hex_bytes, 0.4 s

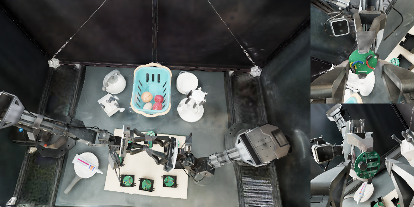R -14 746 104, -87 -30 39, 18 55 82, 54. L -22 747 107, 98 17 -9, -19 83 -52, 42. Camera 959, 1 94 34, 100 -1 0

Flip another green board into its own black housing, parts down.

8438DC62A8117B87FE2287EF80A7FA7F77FD803817
